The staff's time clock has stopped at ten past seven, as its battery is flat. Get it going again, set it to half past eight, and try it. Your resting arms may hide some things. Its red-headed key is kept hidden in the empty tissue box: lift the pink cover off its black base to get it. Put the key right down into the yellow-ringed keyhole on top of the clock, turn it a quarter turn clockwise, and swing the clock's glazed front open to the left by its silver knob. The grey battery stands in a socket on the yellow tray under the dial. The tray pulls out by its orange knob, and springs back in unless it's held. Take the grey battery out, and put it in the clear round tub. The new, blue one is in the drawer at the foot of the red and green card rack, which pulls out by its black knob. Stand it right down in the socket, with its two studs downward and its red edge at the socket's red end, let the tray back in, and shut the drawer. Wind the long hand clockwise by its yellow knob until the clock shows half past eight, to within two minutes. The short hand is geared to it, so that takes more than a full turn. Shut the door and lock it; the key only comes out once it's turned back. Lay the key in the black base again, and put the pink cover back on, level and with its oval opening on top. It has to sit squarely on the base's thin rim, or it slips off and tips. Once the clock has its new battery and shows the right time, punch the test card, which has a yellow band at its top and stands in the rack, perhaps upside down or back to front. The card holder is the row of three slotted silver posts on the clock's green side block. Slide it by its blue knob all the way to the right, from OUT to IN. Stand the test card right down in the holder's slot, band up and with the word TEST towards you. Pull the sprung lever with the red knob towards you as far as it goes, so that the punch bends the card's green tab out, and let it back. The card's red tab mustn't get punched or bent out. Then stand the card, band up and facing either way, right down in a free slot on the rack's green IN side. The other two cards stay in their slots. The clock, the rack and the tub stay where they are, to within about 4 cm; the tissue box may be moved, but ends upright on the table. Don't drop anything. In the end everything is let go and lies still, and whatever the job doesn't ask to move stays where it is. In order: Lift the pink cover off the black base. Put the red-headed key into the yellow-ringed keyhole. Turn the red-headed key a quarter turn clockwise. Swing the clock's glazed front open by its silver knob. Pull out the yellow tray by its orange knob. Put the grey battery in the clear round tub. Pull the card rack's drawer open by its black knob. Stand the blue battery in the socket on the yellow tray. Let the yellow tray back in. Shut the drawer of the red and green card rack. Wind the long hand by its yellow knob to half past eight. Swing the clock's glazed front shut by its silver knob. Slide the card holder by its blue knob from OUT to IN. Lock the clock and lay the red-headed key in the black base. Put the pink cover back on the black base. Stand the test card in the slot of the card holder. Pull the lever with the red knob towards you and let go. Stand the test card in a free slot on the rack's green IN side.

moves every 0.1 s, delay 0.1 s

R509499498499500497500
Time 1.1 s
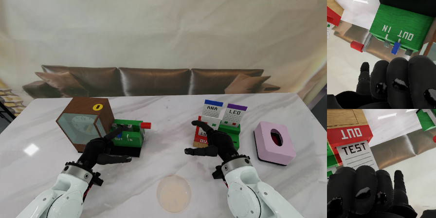C544 R530624334414542529471506405093e588593212 L467628329586546522477495597095e417596208

R519498495497499494500
R538496490495499488489
R551495487494499483489
R561495486493499480488
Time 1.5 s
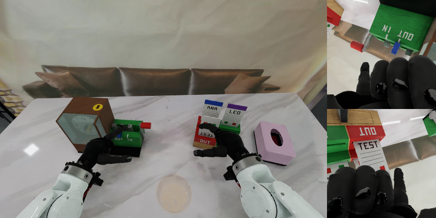C544 R540623331419553525472504404085e595589211 L467628329586546522477495597095e417596208

R565495486492500478492
R568497490491502478488
R568499493491502478491
R569502499492504478488
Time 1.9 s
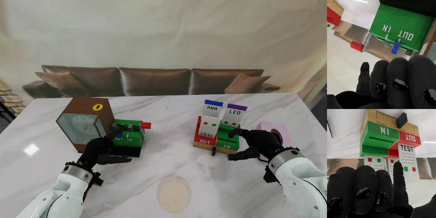C544 R570623326443580517472500404064e611575209 L467628329586546522477495597095e417596208

R569505504492505478492
R569509509492506479500
R568509514493507479500
R562510517494508482500
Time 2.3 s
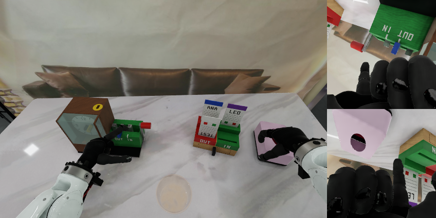C544 R594626328467594511465499406056e617567212 L467628329586546522477495597095e417596208

R555511518495507486500
R540508516497504492500
R527507512499502498500
R513503507
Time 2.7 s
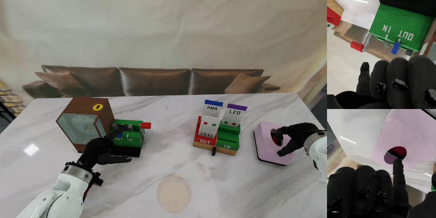C544 R613630334484598507458500409056e617567219 L467628329586546522477495597095e417596208

R505501502
hold
hold
R499508501
R499514501
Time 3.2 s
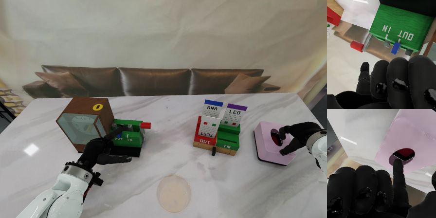C544 R616631335484598508458500409056e616568220 L467628329586546522477495597095e417596208

R499516499
R500512500
R500510501
R500509501
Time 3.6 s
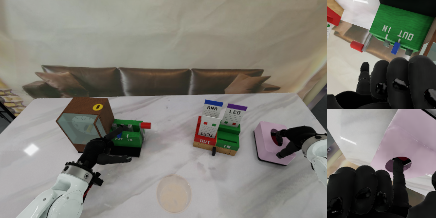C544 R616636335484598507458500409056e615570221 L467628329586546522477495597095e417596208

R499508500
R500506500
R497502502500500500481
R495499503501500500481
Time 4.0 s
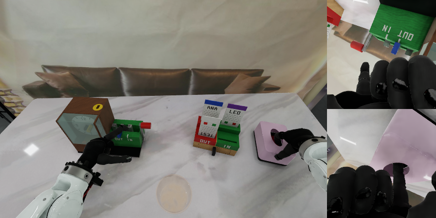C544 R615639335484598507458500409050e614572221 L467628329586546522477495597095e417596208

R495499503501500500495
R497499502500500500490
R498499501500500500489
R499499501500500500491
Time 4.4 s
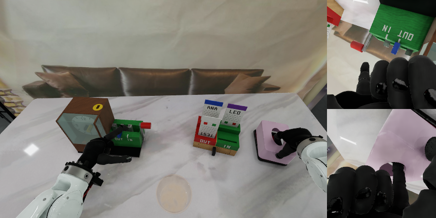C544 R614639336484598507458500409038e613572222 L467628329586546522477495597095e417596208

R499499501500500500491
R499499500500500500491
hold
hold
hold
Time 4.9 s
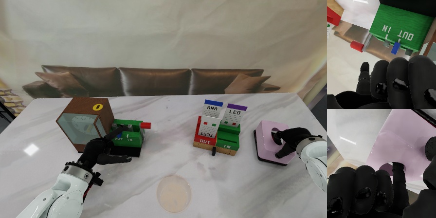C544 R614639336484598507458500409038e614572222 L467628329586546522477495597095e417596208

hold
R501490500
R501480500
R499479485
R497485469
R493499445
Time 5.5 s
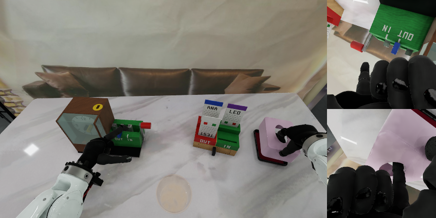C544 R613632332483598508457500410038e617567218 L467628329586546522477495597095e417596208

R491504432
R488510424
R486512424
R484513430
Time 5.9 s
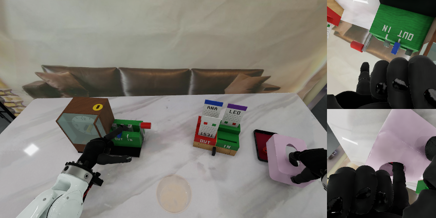C544 R610632308484598510457502410037e623553203 L467628329586546522477495597095e417596208

R483513436
R487516458
R492520477
R497517492
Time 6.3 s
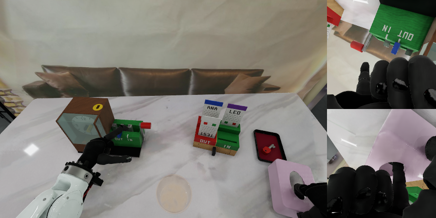C544 R605638287484598507458500409037e623547192 L467628329586546522477495597095e417596208

R500515499
R501507502501500500514
R501502502501500500509
hold
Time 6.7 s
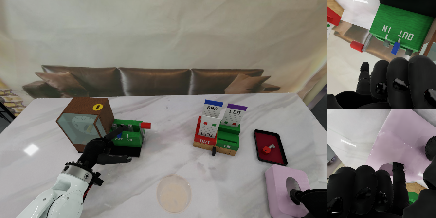C544 R604643286484598507458500409040e622550192 L467628329586546522477495597095e417596208

hold
hold
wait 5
R502500500500500500510
R504500501500500500510
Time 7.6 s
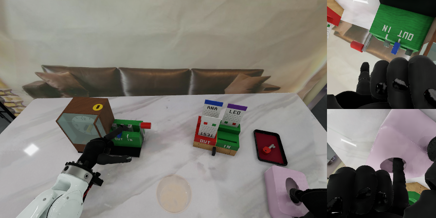C544 R604643286484598508458500409043e622550192 L467628329586546522477495597095e417596208

R504492501500500500506
R502486501
R500478507
R500475512499499500500
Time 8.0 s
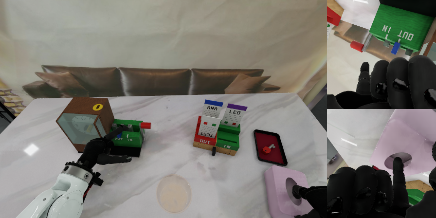C544 R606638288484598508458500409049e623548194 L467628329586546522477495597095e417596208

R503480537499495499490
R506489558499492499490
R511493567499489498485
R510494549499491498490
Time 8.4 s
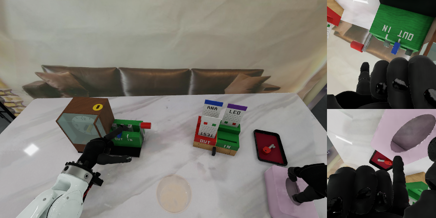C544 R606634302483598504465498406039e625546202 L467628329586546522477495597095e417596208

R511495552498490499500
R507497539498493499500
R511499553498490497492
R511508566495482494491
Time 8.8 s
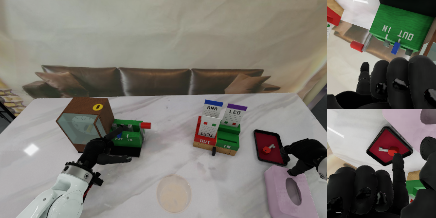C544 R610635321487599495483493402027e621557217 L467628329586546522477495597095e417596208

R516515574495484491500
R516519571496486489500
R511521549497492493500
R508517531
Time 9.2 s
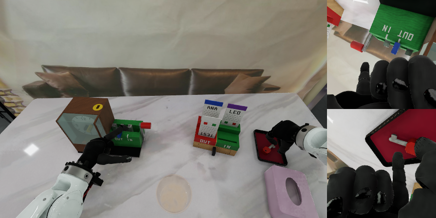C544 R615643344501599487502487401023e612569235 L467628329586546522477495597095e417596208

R506510513
R502504504
hold
hold
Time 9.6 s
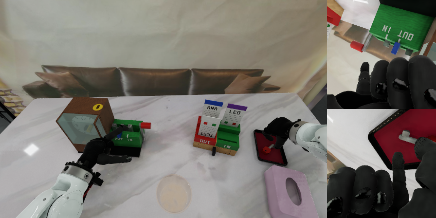C544 R617646349502599486502486401023e606571244 L467628329586546522477495597095e417596208

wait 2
R499506500
R499513500
R500516499
R500515499
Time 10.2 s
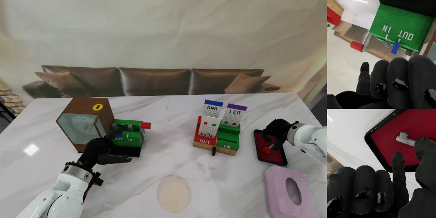C544 R616649349502599486503486401023e605571245 L467628329586546522477495597095e417596208

R501509500
R500507500
R500509499
R500510498
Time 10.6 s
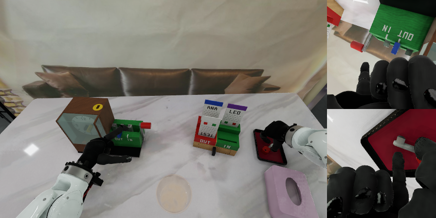C544 R617652350502599488502488401023e603572247 L467628329586546522477495597095e417596208

R497511496499501499492
R495512494498501499492
R493510495498500500491
R494504499500500500494
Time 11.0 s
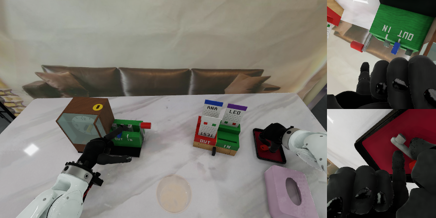C544 R615655349502599487502486401009e602573247 L467628329586546522477495597095e417596208

R497503499500500500493
R498503499
R499502499
R499502498
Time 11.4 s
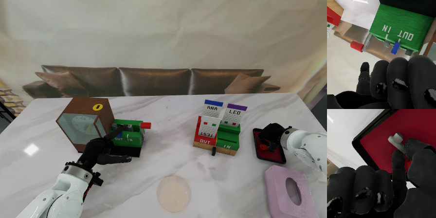C544 R615655350503599487502487401006e601573247 L467628329586546522477495597095e417596208

R499502498
R500502498
R500502498
R500502498
R500502498
R500502498
R500502499
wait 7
R500493499
R500484499
R501476501
R502472504
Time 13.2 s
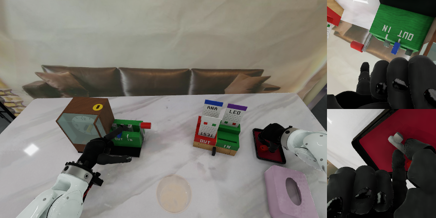C544 R614653348502599485502485401006e603573246 L467628329586546522477495597095e417596208

R502481504
R502491504
R501496503
R501496503
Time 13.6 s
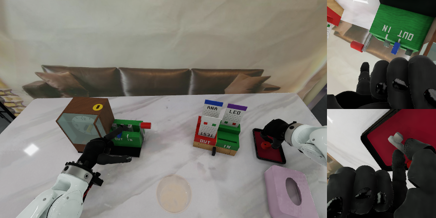C544 R614648349502599486502486401006e606572244 L467628329586546522477495597095e417596208

R502496503
R501496503
R501496503
R501497502
R501497502
R500498501
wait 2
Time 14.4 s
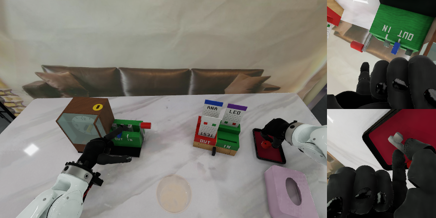C544 R614647349503599487502487401006e606571243 L467628329586546522477495597095e416595208

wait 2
R492496497500497501498 L502498499503504504500
R483491495500494503498 L505496498507508507500
R466484490500489506498 L508493496513515513491
R455478486500485508498 L510492495517521518491
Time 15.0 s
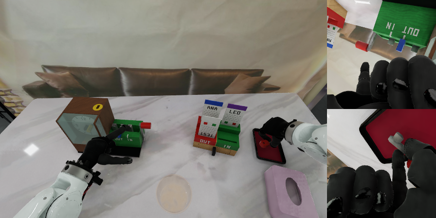C544 R609644348500599487508487401006e608570241 L469626328584551519487486598093e414594210

R445473484500481510498 L510490495520522522491
R442471483501480510498 L510489496521521523495
R440470483501480511498 L512489495522521523492
R440470483501480511498 L511488496524520523494
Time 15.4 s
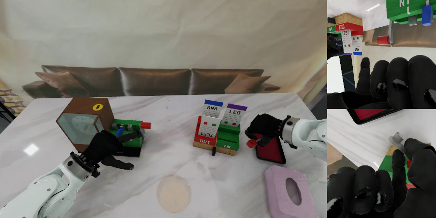C544 R587633342489598486535490407006e612568236 L474623325570571512525460588079e407590217

R440470483501480511498 L511488496525518523492
R439470483501480511498 L512487495525517523495
R440469484501480511498 L514486494526516523493
R438468485501479511498 L514486494527516523495
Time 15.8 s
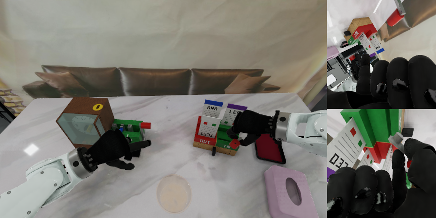C544 R563621334478596482560498420006e613567237 L479619323547585525561449560067e401585224

R437467485501479511498 L515486494528516522492
R437467485501480511498e492497521 L514485494529515522494
R437467485501480512498e490495524 L515485493529514521492
R438468484501479511498 L516485492529514521495
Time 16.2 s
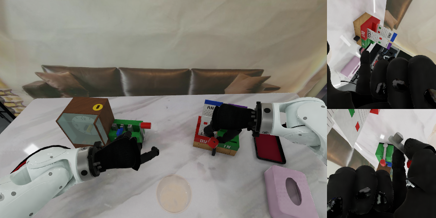C544 R539608328469592475579510440006e609568243 L485614320526582552587457524056e397580229

R441470485501483509498 L516485492529513521492
R446472487501488507498 L516485493529513520494
R459479489501493503498e495490516 L517485492529514520495
R471485492501497501498e501486513 L517485492530513520500
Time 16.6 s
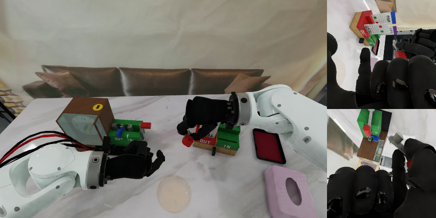C544 R514596321464588468588522458006e604568251 L492609317516557581599488489044e394575233

R488495496 L518484491530513519500
R496499498 L519485489529514519500
L519485490528514519500
Re504489504 L520485490527513518500e493464534
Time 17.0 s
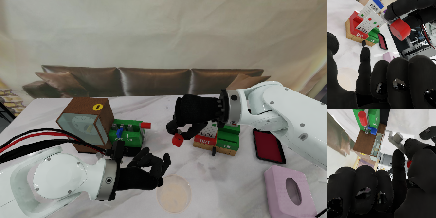C544 R512594320465588469589521459006e604565253 L498605314519527594594521475043e393571237

Re505487505 L521486490518509512500e494459539
L518486492512506509500e500466534
L511489497507503504500
L506494499503502501500
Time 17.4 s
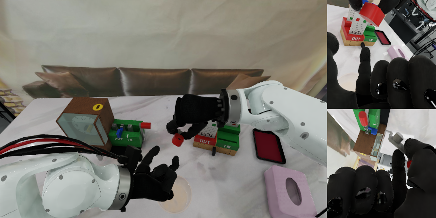C544 R512594321465588469589521459006e605562254 L505600310527510596587541472043e392561248

L501498500
hold
hold
hold
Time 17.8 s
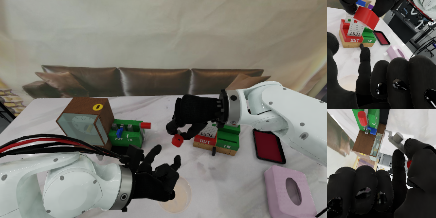C544 R512595320465588469589521459006e605562254 L506599310527508596586541472043e392560249

hold
hold
L505494504500500499500
L510489508501499498500
L512485510
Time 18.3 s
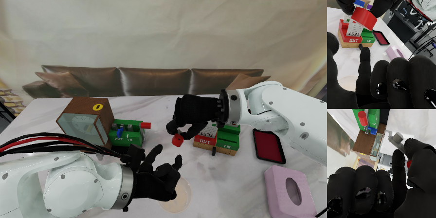C544 R512595320465588469589521459006e605562254 L508598311527508596587541472043e393559251

L511485509e506485518
L509486509e505480519
L506486510
L504491507502500500473
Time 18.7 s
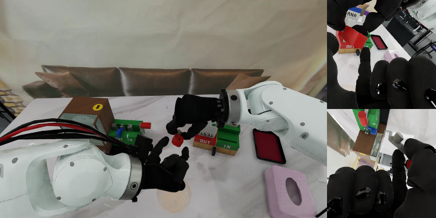C544 R512595320465588469589521459006e605562254 L511593314527507596587540472043e395556256

L502497503501500500473
L500499502500500500492
L500499501500500499494
L500499501500500499494
L500499501500500499494
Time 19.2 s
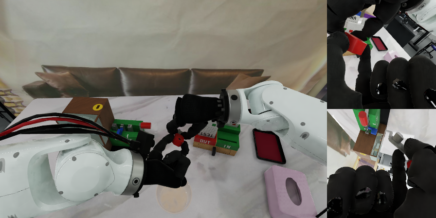C544 R512594320465588469589521459006e605562254 L512592315527507596587540472024e396555257

L500499501500500500504
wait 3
R500500500500500500522
R500500500500500500522
R499500500500500500513
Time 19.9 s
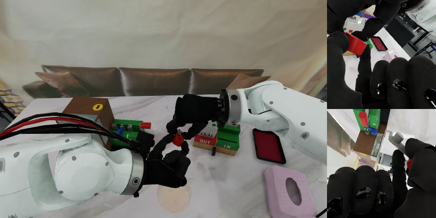C544 R512595321465588469589521459013e605562254 L512592315527507596587540472024e396555257

hold
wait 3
R504496507
R509491515
R513488522
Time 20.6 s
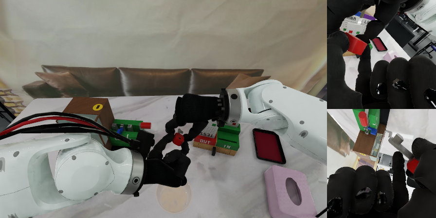C544 R512594321465588468589520460020e605561255 L512592315527507596587540472024e396555257

R514488525
R509492516e500487509
R504496508e503489505
R504500503
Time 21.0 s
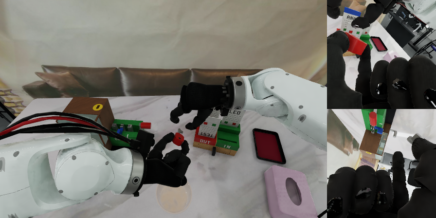C544 R515590328465588468589521460020e603559259 L512591315527507596587540472024e396555257

R504500503
R504500503
R503500503
R502500503
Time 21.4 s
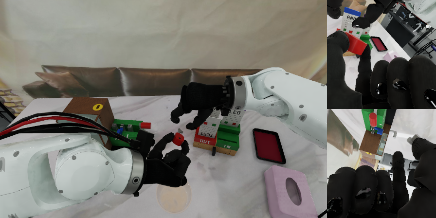C544 R516590328465588468589521460020e604558259 L512591315527507596587540472024e396555257

R502500502
hold
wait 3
R508505504498506501500 L497493502498495497500
R517511508496512502500 L495486503496490494500
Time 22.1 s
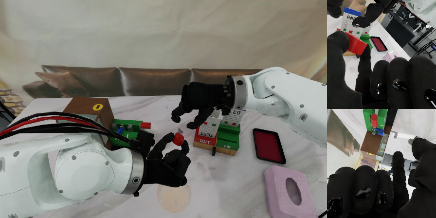C544 R516590329464588469588521458020e605558258 L512591315526507596588539473024e396555257

R531528510492523503506 L488475507492483489500
R539539511489531505506 L480469511489477485500e493500492
R526550490487535505507 L471471517488473483500e492503489
R507552471487535506505 L465476521487473483500
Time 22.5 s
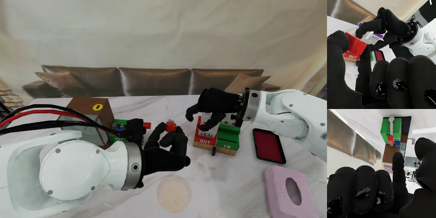C544 R529600335448582477564521426025e611560249 L505582319500518598598521496024e394557254

R479541451486532507506 L461484524487472483500
R479522462490519504500 L476492514493483490500
R468512458491517505500 L477495513492483490500
R481508476494516503500 L484497509493488492500
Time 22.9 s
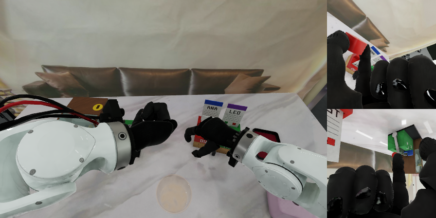C544 R525613323435576491527512404031e615564235 L492576327474535590596503527024e393560250

R466510460492517505500 L477496515493484490500
R462510458490528506500 L466500521488476485500
R456510452491517507500 L459501527487471482500
R465507463495504504500 L460503527487471482500
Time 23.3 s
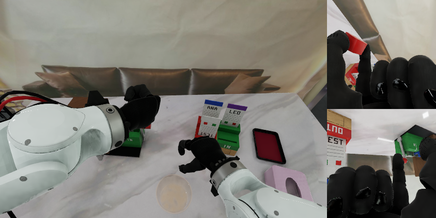C544 R514617311431572506494503400031e611572231 L480576334457553573584493554024e395565249

R485504484 L461505526487471482500
R492501492 L461506527487471482500
R498500498 L461507527486471481500
R498500498e498505493 L461507528486471481500e527515512
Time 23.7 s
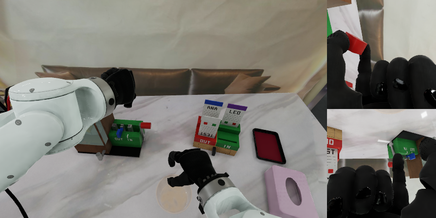C544 R509618305430571506492500400031e608577230 L461579346450580535546490588024e403572251

R498500498e497506492 L460507529487471482500e528510515
R498500497 L460509528487471481500
R499500498 L464508526492481488500
L468508524497492494500
